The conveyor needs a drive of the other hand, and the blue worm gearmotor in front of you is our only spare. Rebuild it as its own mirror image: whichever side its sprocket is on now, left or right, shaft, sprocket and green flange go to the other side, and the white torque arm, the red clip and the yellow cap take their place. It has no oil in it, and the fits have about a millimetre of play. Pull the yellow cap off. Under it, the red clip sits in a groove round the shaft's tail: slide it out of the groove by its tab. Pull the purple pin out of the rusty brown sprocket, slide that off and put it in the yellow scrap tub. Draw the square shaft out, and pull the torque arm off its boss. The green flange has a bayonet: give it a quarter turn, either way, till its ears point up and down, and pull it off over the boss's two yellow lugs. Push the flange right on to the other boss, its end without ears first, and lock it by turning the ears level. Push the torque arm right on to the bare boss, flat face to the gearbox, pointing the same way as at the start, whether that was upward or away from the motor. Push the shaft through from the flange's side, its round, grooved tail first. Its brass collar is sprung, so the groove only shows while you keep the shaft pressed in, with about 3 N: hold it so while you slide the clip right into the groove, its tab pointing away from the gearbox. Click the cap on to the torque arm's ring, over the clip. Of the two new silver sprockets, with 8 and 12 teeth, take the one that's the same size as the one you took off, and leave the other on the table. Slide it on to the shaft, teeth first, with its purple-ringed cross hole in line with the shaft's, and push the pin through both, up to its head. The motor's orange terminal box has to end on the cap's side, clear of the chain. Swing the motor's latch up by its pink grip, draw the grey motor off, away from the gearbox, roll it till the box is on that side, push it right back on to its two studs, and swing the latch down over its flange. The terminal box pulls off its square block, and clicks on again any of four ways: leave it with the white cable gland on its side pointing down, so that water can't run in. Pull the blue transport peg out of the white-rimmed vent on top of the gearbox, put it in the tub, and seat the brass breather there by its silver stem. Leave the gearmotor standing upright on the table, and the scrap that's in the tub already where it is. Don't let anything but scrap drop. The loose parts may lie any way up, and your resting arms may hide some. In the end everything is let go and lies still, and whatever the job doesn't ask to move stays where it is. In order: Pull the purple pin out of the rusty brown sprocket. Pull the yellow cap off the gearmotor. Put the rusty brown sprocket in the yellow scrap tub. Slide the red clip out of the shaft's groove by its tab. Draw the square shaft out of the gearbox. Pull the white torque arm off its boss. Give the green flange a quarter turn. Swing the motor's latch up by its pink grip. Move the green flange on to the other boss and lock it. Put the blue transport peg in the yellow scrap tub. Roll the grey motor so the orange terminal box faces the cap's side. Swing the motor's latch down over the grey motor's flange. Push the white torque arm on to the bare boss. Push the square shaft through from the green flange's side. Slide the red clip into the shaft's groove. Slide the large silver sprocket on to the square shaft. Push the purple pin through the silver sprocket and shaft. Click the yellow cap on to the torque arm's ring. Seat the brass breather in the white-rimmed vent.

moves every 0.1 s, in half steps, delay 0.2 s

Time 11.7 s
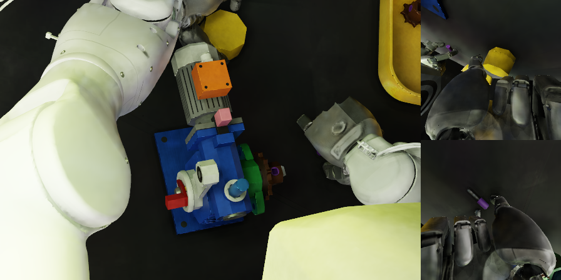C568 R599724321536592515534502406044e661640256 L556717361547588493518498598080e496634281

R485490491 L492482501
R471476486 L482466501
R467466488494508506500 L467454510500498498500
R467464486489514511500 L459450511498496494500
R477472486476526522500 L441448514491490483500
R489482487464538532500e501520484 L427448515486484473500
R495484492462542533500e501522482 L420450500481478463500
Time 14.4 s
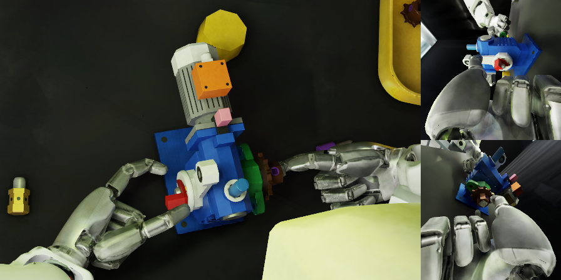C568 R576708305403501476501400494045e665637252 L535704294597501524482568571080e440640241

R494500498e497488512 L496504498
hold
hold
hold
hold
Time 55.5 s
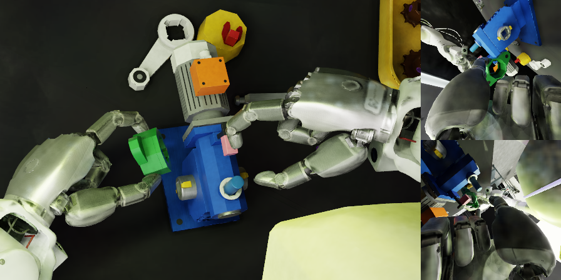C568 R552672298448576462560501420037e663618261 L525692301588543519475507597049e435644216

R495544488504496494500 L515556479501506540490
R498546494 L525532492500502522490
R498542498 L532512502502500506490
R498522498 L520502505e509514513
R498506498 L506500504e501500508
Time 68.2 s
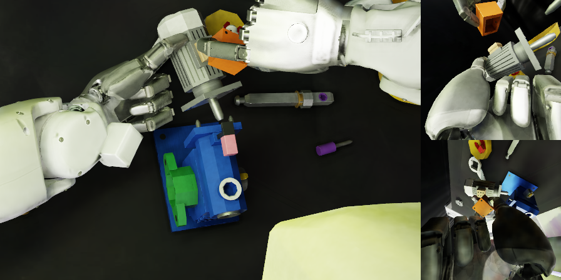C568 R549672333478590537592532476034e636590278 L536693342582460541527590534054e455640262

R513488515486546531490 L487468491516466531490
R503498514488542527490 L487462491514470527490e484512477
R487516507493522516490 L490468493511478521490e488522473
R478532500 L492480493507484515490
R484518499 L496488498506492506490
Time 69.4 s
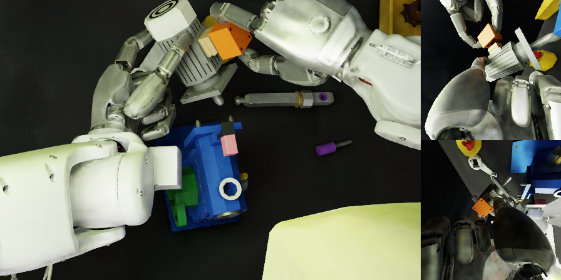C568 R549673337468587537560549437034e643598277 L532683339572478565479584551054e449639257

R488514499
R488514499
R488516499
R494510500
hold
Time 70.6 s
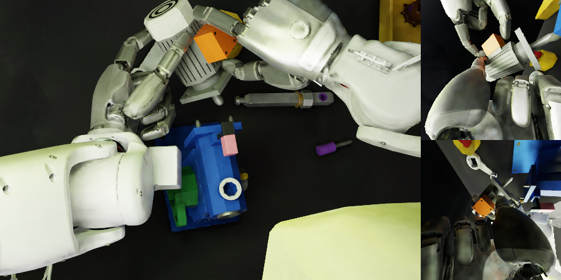C568 R545677337468587538561549437052e640599279 L532683339572478566479584551054e449639257

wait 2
R510486499
R522472500
R534462498500502502500
R539458493498502506500 Le495522480
R531474486488512527500 Le496528476
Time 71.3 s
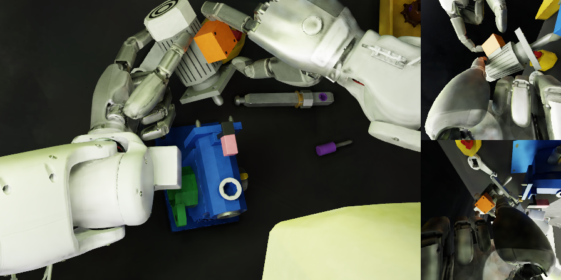C568 R549673337468587537560549437053e643598277 L532683339572478565479584551054e449639256

R521490479479520545500 L496506498
R520498475476522550500
R520498473476524552500
R522500473476524550500 L502488496508502507490e496528474
R522500473476522550500 L505478490517502513490e496528472
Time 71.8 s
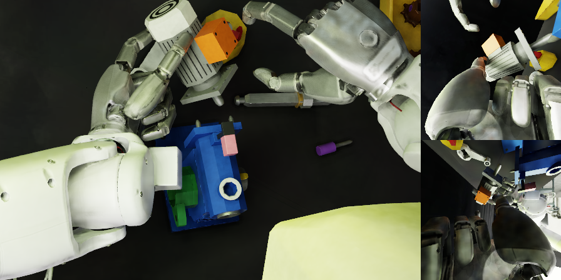C568 R555668332445577531532554422053e655604269 L532683339572478565480584551054e449642254

R520500471476522552500 L507464480527502520490
R518500471476522552500e528562466 L512446477536504527490
R518500471476522550500e527566462 L518432469544504529490
R522502471474522550500 L525422462550504532490e493508483
R520500471474522552500 L529434464544502527490e499518484
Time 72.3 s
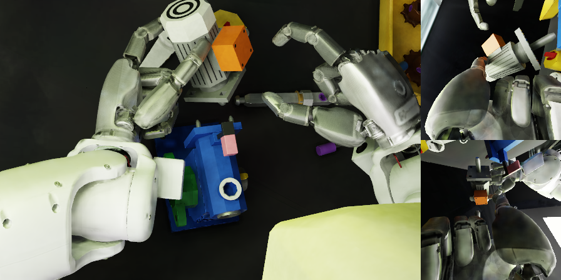C568 R560667324419549531489540409053e663619260 L535672334579476557468564570054e448644251

R518500471476522552500 L526454468537498523490
R511506479479522545500 L526468476529500516490
R499508484479520543500e487606427 L521482485521500509490
R482508499486510523500 L508492495512498505490e507524486
R469508512 Le502526478
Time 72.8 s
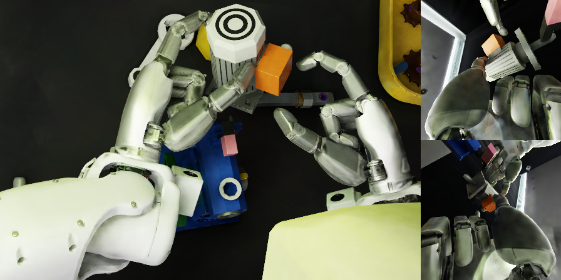C568 R564666318410515542459507409053e666641246 L544658325585475546461527588054e448645251

R479502511 L496502502
R494500502e495514492
Re499510488
hold
hold
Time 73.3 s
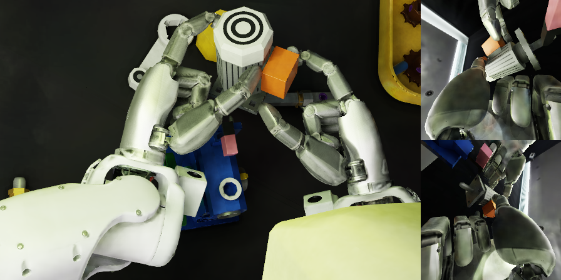C568 R560667319411512544456501410053e662650243 L544658324586475545460524589054e449648250

hold
hold
hold
R490502505502500500517
R477502510502500500517
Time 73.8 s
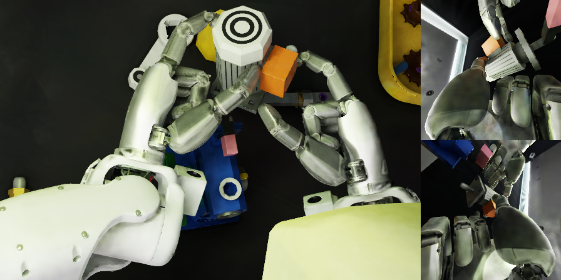C568 R560667319411512544456501410053e662651243 L544658324585475546460524588054e449648249

R473502514500500500508
R471502514e470540496
R471502512e469544488
R473506512
R485502507
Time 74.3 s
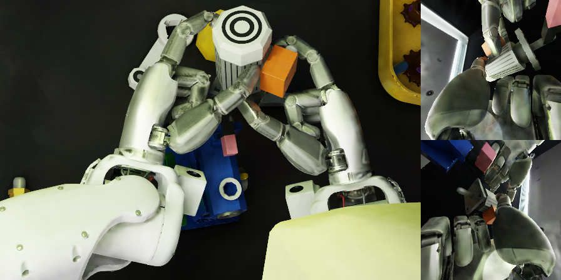C568 R554667322411512544456502410070e657656244 L544658324585475546460524588054e449648249

R496500500
hold
hold
R500500500500500500460
R500500500500500500460
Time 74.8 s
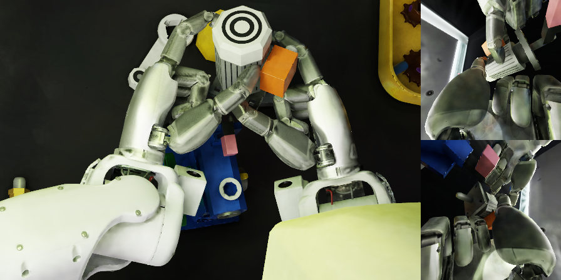C568 R551668323411512544456501410070e654659244 L544658324585475546460524588054e449648249

R500500500500500500460
R500500500500500500460
R500500500500500500460
hold
R500500500498502502490
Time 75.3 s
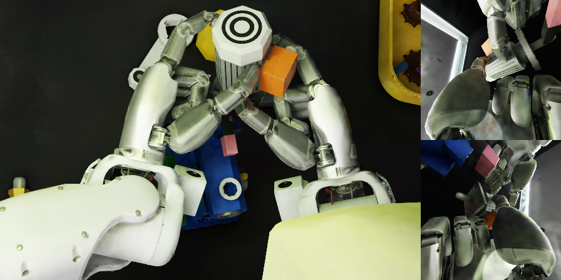C568 R551668323411512544456501410053e654659244 L544658324585475546460524588054e449648249

Re493514485
Re493514485
hold
hold
hold
hold
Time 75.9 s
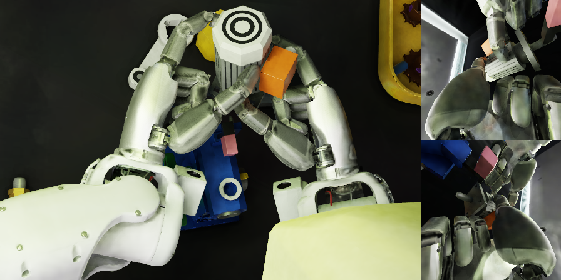C568 R551668323411511544456500410053e654661243 L544658324585475546460524588054e449648249

hold
hold
hold
hold
L500500500500500500522
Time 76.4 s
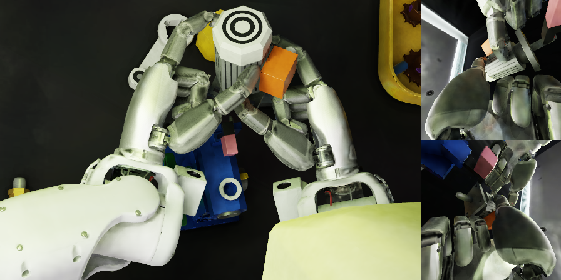C568 R551668323411511544456500410053e653661242 L544658324585475546460524588054e449648249

L500500500500500500522
L500500500500500500518
hold
hold
hold
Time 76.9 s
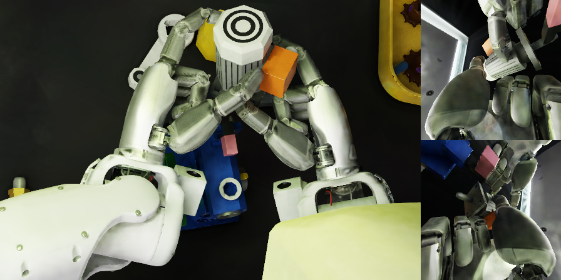C568 R551669323411512544455500411053e653661242 L544658324585475546460524588069e449648249

hold
L485504491
L469508482
Re491518479 L458518475
Re488524473 L450524470e472504442
R498510506490498503490 L468540472499504520500e473494454
R499514516480496505490 L488556471499510538500
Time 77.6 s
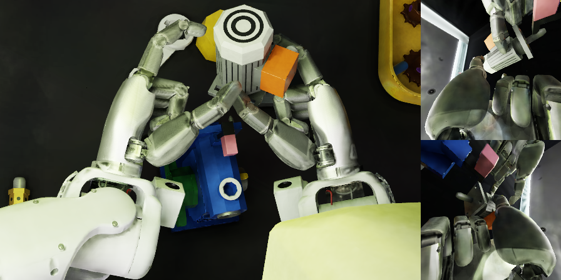C568 R551668323411511544455500410053e653663240 L537660320585474546460523589069e445647244

R498522526465492510490 L496554470501510542500
R496530532455490513490e488512499 L500552468501508546500
R496534528449488513490e488508505 L506546472503506542500e488482495
R498534524445488514490 L510540477503506538500e494492496
R498532522445488516490 L515538481500504530500
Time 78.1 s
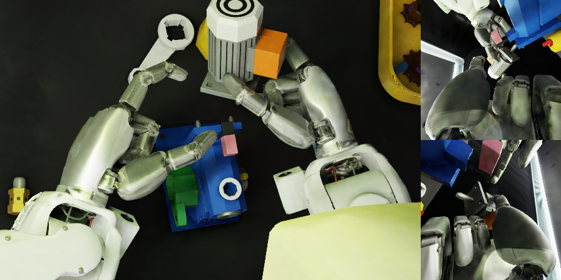C568 R550675329407516534463468413053e651664242 L535673311592507538461508592069e439641240

R495532518445488516490 L519528489502502522500
R495532514443490516490e492488532 L527522492503502514500
R495530512443490518490e493482538 L528518496499502508500e514526503
R495530514445492518490 L528514500e514534495
R487530509445492518490 L528516500
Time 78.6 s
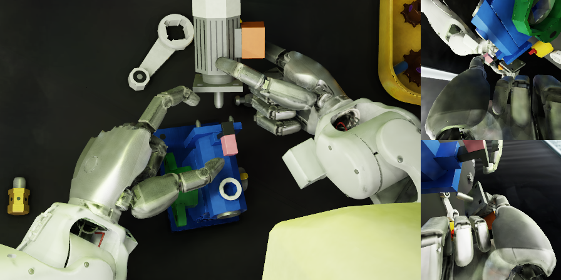C568 R549685334402516514479421442053e649660250 L541682308589527536463497593069e440641242

R485528509444490520490e497440570 L518508499
R487524511444492520490e489430575 L504500498
R486518497457494517490 Le500520476
R485510481471492514490 Le500524470
R490504465485494509490 L500504498
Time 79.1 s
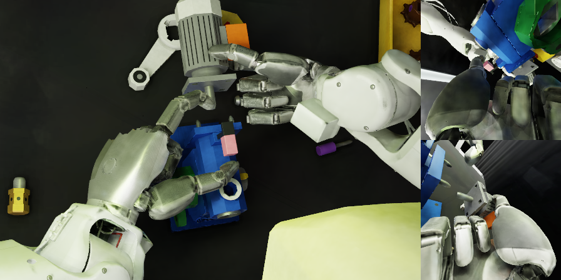C568 R547694337400505503495401491053e647648265 L545684308589528535464497593069e443645242

R495494460500496506490
R494496474502498506490e512490497
R491496489502498506490e502490506 Le501514484
R488490495502496506490 Le501512484
R486492493502496506490
